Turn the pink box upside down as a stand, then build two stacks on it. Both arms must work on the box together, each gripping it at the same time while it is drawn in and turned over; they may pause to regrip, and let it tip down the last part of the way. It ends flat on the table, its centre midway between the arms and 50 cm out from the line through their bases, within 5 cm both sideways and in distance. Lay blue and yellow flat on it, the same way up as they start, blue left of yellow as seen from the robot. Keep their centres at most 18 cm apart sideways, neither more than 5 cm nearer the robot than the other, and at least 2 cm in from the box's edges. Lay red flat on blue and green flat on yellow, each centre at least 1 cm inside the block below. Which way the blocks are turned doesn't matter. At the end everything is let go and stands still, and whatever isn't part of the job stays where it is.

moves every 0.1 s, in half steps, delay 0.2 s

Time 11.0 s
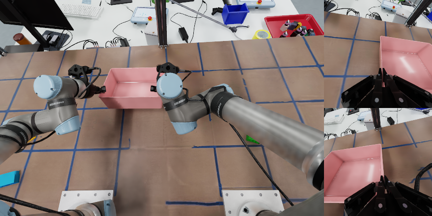C566 R495665348490587547599514495006 L417666350511588547599485503005

R504488498491500500495 L507490496494502501495
R509478495485500501495 L511480495485502501495
R512468492478500500495 L513470491478500500495
R513462491471500501495 L517462489471500501495
R512466492476500501495 L515466490476500501495
R515466490471500501495 L518466487471500501495
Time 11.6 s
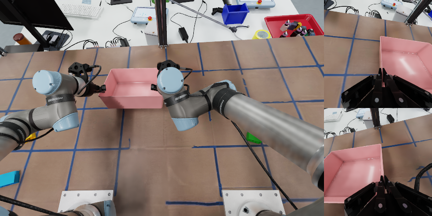C566 R496663348490591541599514494006 L418663349511590541599486504005

R517466489470500502495 L520466486469500500495
R521464487467500501495 L523464484466500499495
R519466488469498500495 L521468485469500500495
R522466486466498499495 L525468483464500500495
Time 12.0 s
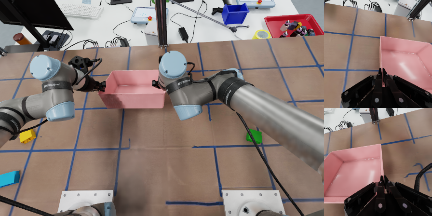C566 R498659347490595530599513492006 L420659348511595530599487506005

R523468484462498501495 L527470482462500501495
R527468482460498500495 L530470480460500500495
R521476485467500501495 L526476485467500501495
R523478484464500500495 L527478482464500500495
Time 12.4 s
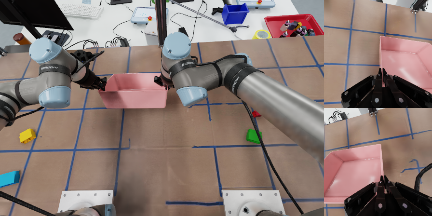C566 R501654345490598516599512491006 L423655346511598515599488508005

R525480483460500500495 L529478481462500499495
R526480485460498500495 L529480481460500500495
R529482483453498501495 L534480478453498501495
R533484481449498501495 L536482478449498501495
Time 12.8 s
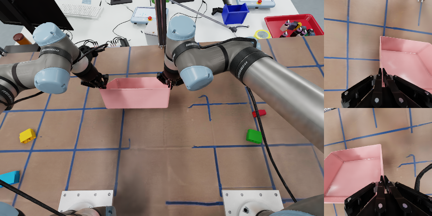C566 R504651343490599500599510489006 L426652343511599500599489510005

R529488481453498501495 L532486479455498500495
R532492479451500500495 L536490478451500500495
R534496478449500501495 L537494477448500499495
R529500481455500500495 L533496481455500500495
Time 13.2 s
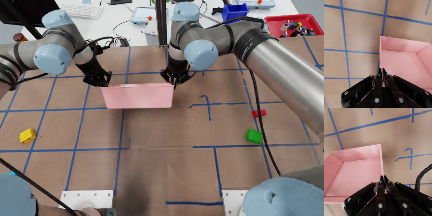C566 R508649341489598481599508488006 L430650341511598481599492513005

R531504482453500501495 L534500478453500499495
R533508481449498501495 L536506478451500500495
R528510484455498500495 L532508479457500499495
R531512482453498501495 L535510480454500498495
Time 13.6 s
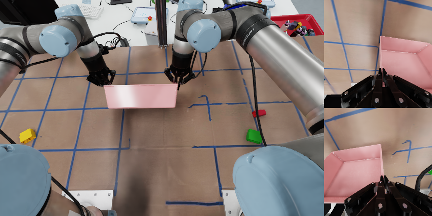C566 R512648339489592462599506486006 L434649338511592462599494514005

R533516481451498500495 L537514479453498499495
R529516483455500500495 L533512481457498499495
R531510482451500500495 L535508480453498499495
R533504481448500499495 L537502479448498499495
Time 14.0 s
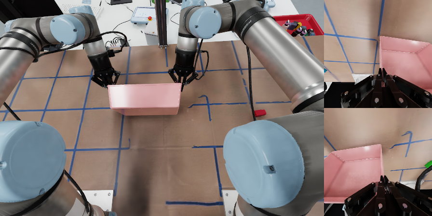C566 R516649337490583445599503486006 L438650336511583445599497515005

R528500484455500500495 L533498481455500500495
R531500482451500500495 L535498480453500499495
R533502481448498499495 L537500479448500499495
R528504484455498500495 L531502482457500499495
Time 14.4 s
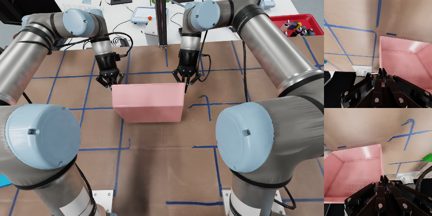C566 R520649335490570430599500486006 L442650333512570430599500516005

R531508482453498499495 L536506482453498499495
R534512483451498500495 L537510481453498499495
R530514485457500499495 L534510483457498499495
R530520485457500499495 L534518483457498499495
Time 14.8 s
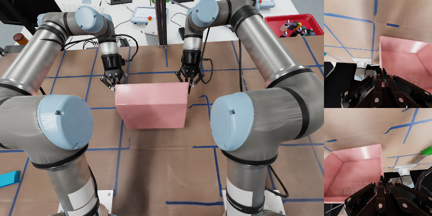C566 R524649333490555417599497487006 L446650331512555417599503516005

R529526486457500499495 L532522484457498499495
R529530486457500499495 L532526484457498499495
R523526488464498500495 L527524486466500499495
R520528490469498500495 L525526487468500498495
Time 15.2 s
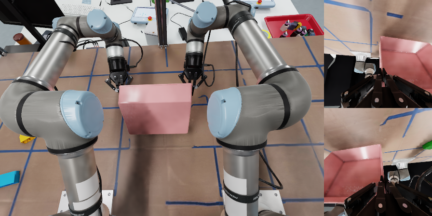C566 R528651331491540409599495487006 L450652329512539409599506516005

R518528491471498501495 L522526491472500498495
R516528492473500500495 L521528492475500499495
R515528490475500499495 L521528492475498499495
R513528491477500498495 L519526493478498500495
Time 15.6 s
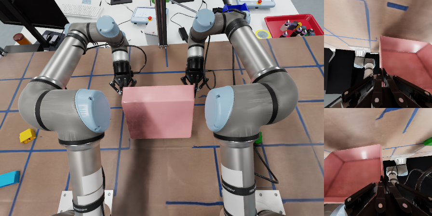C566 R530654330491528404599493489006 L452654327512527405599507515005

R513526491479500499495 L517524494479498499495
R510522493482500500495 L515522495482500500495
R509522495484500499495 L512520494484500499495
R505520497485500501495 L509520495486500498495
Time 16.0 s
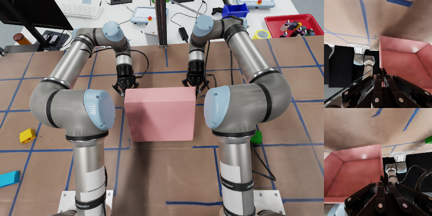C566 R532657329491519402599492489006 L454657327513518403599509515005

R504520498487500500495 L507520496487500500495
R501520497487500500495 L505518497488500499495
R501520497487500500495 L506518499488500499495
R501518497488500499495 L506516499488500499495
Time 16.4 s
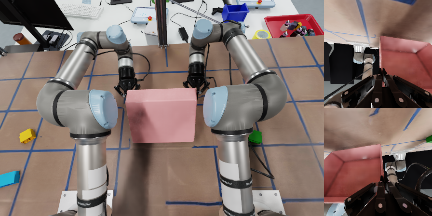C566 R533659329491513401599491490006 L455659326513513402599509514005

R501516497489500501495 L504516500490500498495
R501516497491500500495 L504514500491498500495
R501514497491500500495 L504514500493498499495
R499514498491500500495 L504514500493498499495
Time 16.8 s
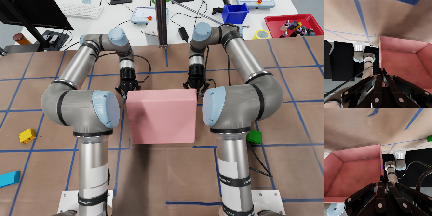C566 R533660329491509401599491490006 L455660326513508401599510513005

R499514498491500500495 L504514498493498499495
R499512498493500499495 L504512498493500499495
R499512498493500499495 L504512498493500499495
R499512498493500499495 L504512500493500499495
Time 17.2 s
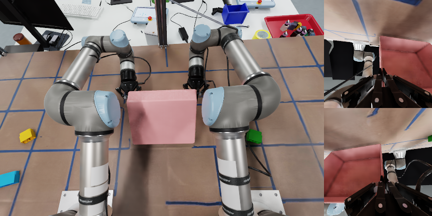C566 R533661328491506401599490490006 L455661326513506401599510513005

R499512498493500499495 L504512500494500501495
R499514498493500499495 L504512500494500501495
R499514498493500499495 L504512498494500501495
R499512498494500501495 L504512498494500501495
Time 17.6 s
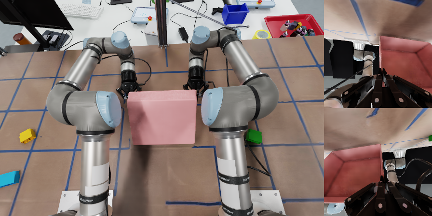C566 R533662328491504400599490491006 L455662326513503401599510513005

R499510498494500501495 L504510498
R499508498 L504508498
R499508498 L504506500
R499506498 L503506501
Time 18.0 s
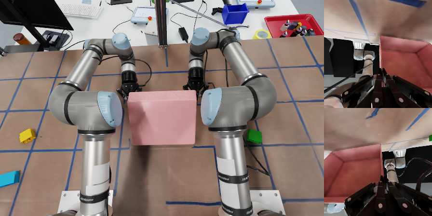C566 R533663328491502400599490491006 L456663326513501401599511513005

R499506498 L503506501
R499506498 L503506501
R497504499 L502504499
R497504499 L502504499
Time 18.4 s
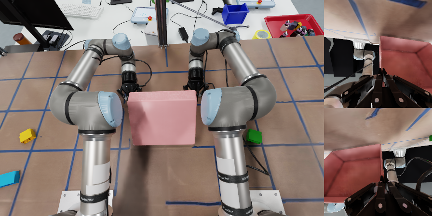C566 R533663328491501400599490491006 L456663326513501401599511513005

R497504499 L502504499
R497504499 L502504499
R499504498 L502504499
R499506498 L502504499
R499506498 L502504499
R498506501500498500527 L503504501499498498527
R498506501500498500527 L503504501499498498527
R497510513504500500527 L502510513506498499527
R497516521512502501527 L501516524513498500527
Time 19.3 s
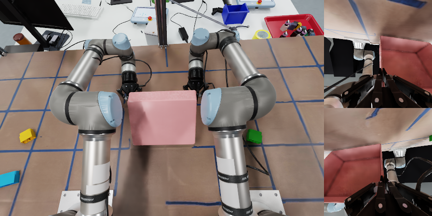C566 R534663328491501400599490491006 L456663326513501401599511513005

R498520532518502500519 L497522535518498500519
R499526538522504500505 L498526541522496500500
R500524536520504499500 L497524538521496501500
R501526538520504499500 L497526538521496501500
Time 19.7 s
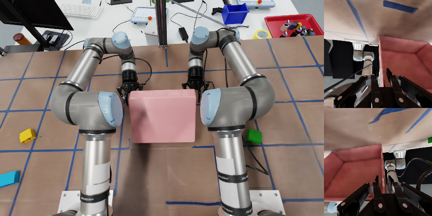C566 R533664331490507401599490490032 L456664329514506401598510514032

R501528538520502499500 L495526538521496501500
R500528540521502501500 L496528540521496501500
R501530542521502501500 L495530543522496500500
R501532542521504501500 L496530545523496502500
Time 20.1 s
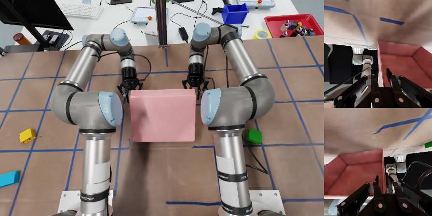C566 R533667336489515402599491488032 L456667333516515402598509517032

R501526533516502501500 L496526536519498502500
R501528533516502501500 L496528536518498500500
R501530533516502501500 L497530535518498500500
R502534535518504500500 L496534536518496500500
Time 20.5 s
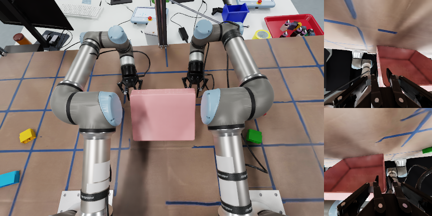C566 R533669340488524404599493486032 L456669338517523404598508519032

R501538538520504499500 L497536538521496501500
R501540538520504499500 L496538540521496501500
R501536533518502500500 L496534536519496502500
R502536530518502500500 L497536533519496502500
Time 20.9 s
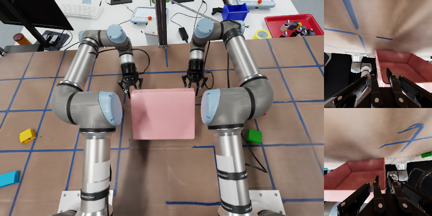C566 R532673345486531406598494484032 L456673342518531407598506521032

R502538530518502500500 L496538531518498500500
R502542530518502500500 L496540531519498502500
R502540530518504500500 L497540533519498502500
R500540531520504499500 L495540534521496501500
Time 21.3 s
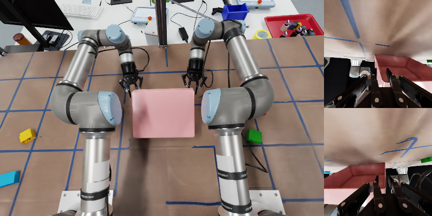C566 R532677349485538409598496482032 L456677346519538409597505522032

R502538530518504500500 L497538533519496502500
R501540529518504500500 L496540531520496499500
R501540529518502500500 L496540531521496501500
R501542529520502499500 L495542530521496501500
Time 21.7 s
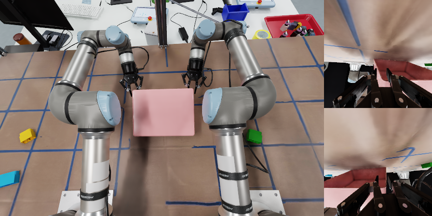C566 R532682352484545412598497480032 L456682350520545413597503524032

R501544529521502501500 L495544530521496501500
R501544529521504501500 L497544529521496501500
R501540524518504500500 L496540527518498500500
R501532529520502499500 L496532531519498502500
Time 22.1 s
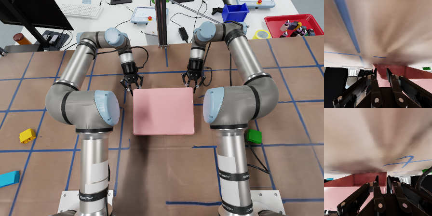C566 R532687356483552417598499479032 L456687353521552417597501526032

R501524533519502497500 L496524536520498504500
R503518537519500497500 L495518538520500504500
R503514537518500495500 L495514538518500504500
R502510530513500495500 L495510534515500504500
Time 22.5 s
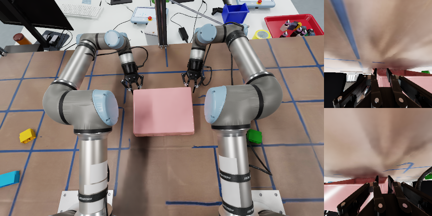C566 R532690360482559421598500478032 L456690357521559422596500527032

R502496526521500496500 L497496529521500503500
R500482522529500499500 L497482526529500503500
R501472520536498500500 L497472521535500503500
R500476513531498500500 L496474515530500503500
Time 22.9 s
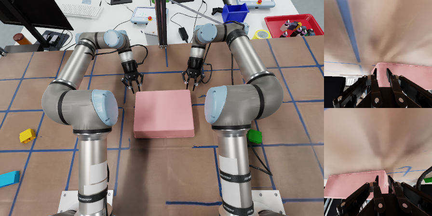C566 R532691364482565426597501477032 L456691361521565427596499527032

R502472513533498499525 L496470515534500501540
R502468513534500501525 L496468515537500502540
R500464513538500499525 L497464517539500503540
R501470511531500500525 L497470513532500502540
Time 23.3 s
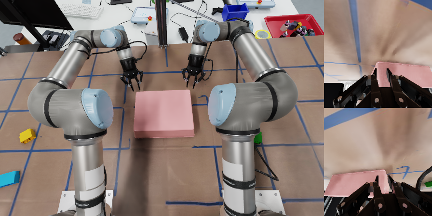C566 R532687366483575436598504478032 L456687363520575437596496526032

R501480506522500500515 L498480510523500502540
R501488502513498500500 L498488505513500500525
R500496500506498499500 L497496504507500501511
L496500502503500501510
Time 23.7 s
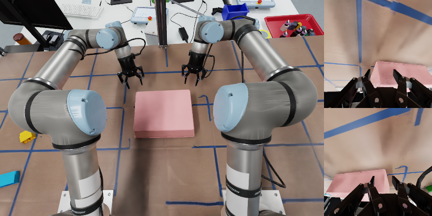C566 R532684367482582446597507479057 L456683364520582447596493526072

hold
hold
hold
hold
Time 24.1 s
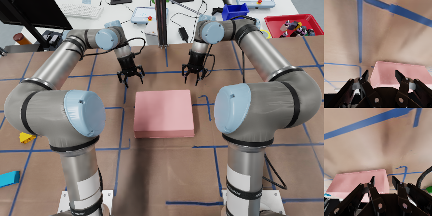C566 R532683367483583447598507479057 L455683365520583448596493526082

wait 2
L489500501
L461500506503494501500
L412500513505486502500
L354500518509476504500
L292500518513464507500
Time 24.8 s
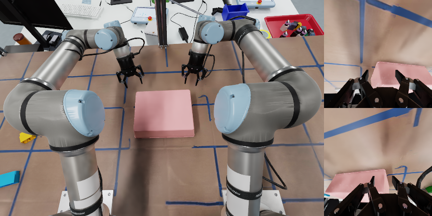C566 R532683367483583447598507480057 L452683365520583448596494527082

L232500510516454510500
L277500503513460507500
L240502486514454511500
L204502459515446512500
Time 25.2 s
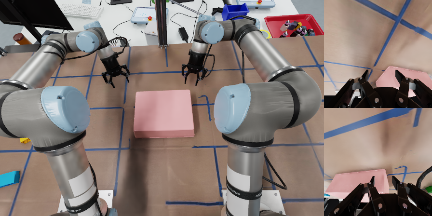C566 R532683367483583447598507480057 L427684367525586456591495541082

L258502461513456512500
L218504430513446513500
L292502439510460511500
L247504403512450514500
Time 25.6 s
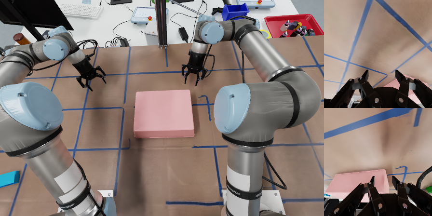C566 R532683367483583447598507480057 L395684364528590466582496558082

L308502422510462511500
L262504378511450517500
L321504402509460513500
L279506354511448517500
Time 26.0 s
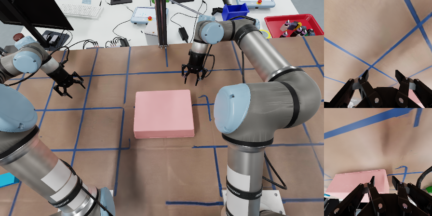C566 R532683367483583447598507480057 L368684354529593476570497572082

L333504383507458514500
L298506331509446518500
L349504366507458514500
L323508314507446519500
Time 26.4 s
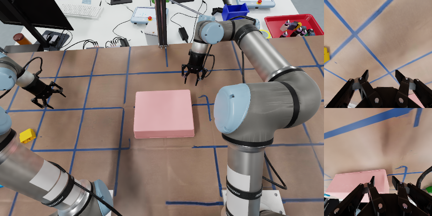C566 R532683367483583447598507480057 L344685339527595485554498584082

L314510269507436523500
L352508304505448518500
L354510269505440522500
L370512247503436523500
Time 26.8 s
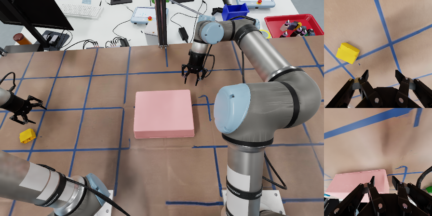C566 R532683367483583447598507480057 L322686316522597494534499594082

L404510296501448520500
L417510278501444520500
L435512273499444521500
L450514263499442521500
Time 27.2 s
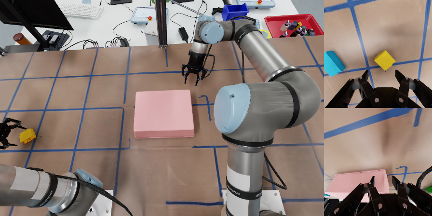C566 R532684367483583447598507480057 L308687289514599499511500599082

L465514271497442521500
L481512294496448520500
L494510333497456517500
L501508378497468513500
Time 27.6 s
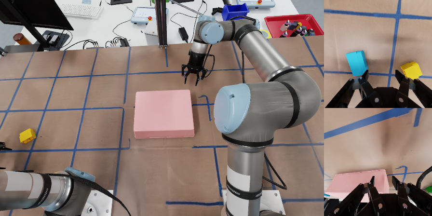C566 R532684367483583447598507480057 L301689261505600501487500599082

L503506422499480507500
L503504456500488504500
L503502479499494503500
L500500491
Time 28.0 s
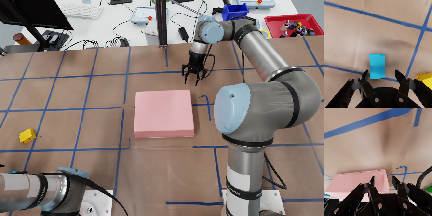C566 R532684367483583447598507480057 L301690247500600500474500597082

hold
hold
hold
hold
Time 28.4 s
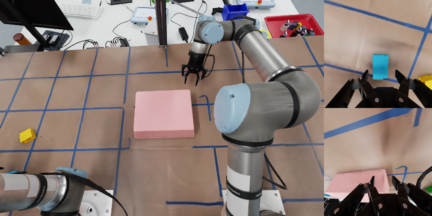C566 R532684367483583447598507480057 L301690246500600500473500596082

L496510496
L491520491
L490520489
L493530490
L495536494
L498540496
L499542498
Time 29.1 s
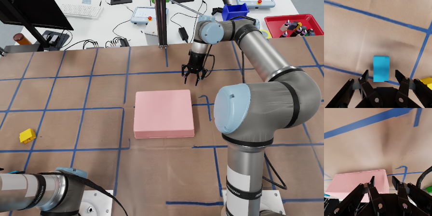C566 R532684367483583447598507480057 L300692245499600500473500596082

L500540500
L500532500
L500522500
L501514502
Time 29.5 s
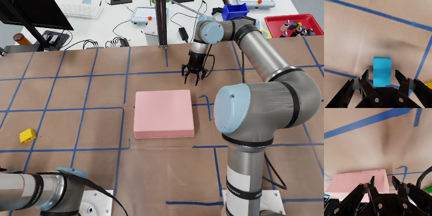C566 R532684367483583447598507480057 L300697245499600500473500596082

L501506502501502497460
L503502501501502497460
L503498501502502499460
hold
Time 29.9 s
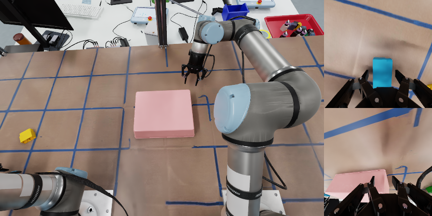C566 R532684367483583447598507480057 L300698245500600500473500596082

L500494500500500500460
L500494500500500500460
L502478499500500500460
L500466500500500500460
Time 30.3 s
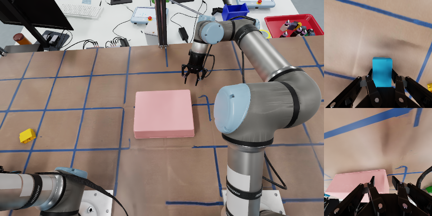C566 R532684367483583447598507480057 L300698245500600500474500596057

L500456500
L497450499
L497448499
L497456499
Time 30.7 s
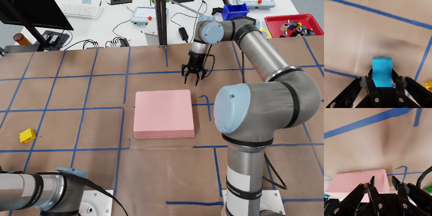C566 R532683367483583447598507480057 L300695245500600500474500596057

L498468501
L498480501
L498488501
L500492500
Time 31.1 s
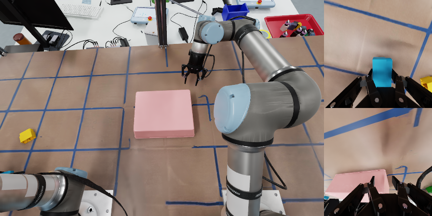C566 R532683367483583447598507480057 L300690245500600500474500596057

L500494500
L500496500
hold
hold
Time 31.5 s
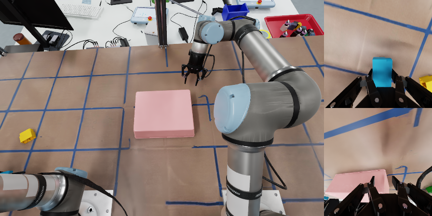C566 R532683367483583447598507480057 L300689245500600500474500596057

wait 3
R507500501502502499500
R529502503503508496500
R560504508507518492500
R598506509512528487500
R638508507516538483500
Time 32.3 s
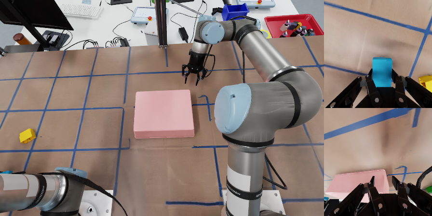C566 R534683367483584448597506478057 L300689245500600500474500596057

R673510500520550477500
R705512488522560473500
R727514471525568469500
R741516450526576467500
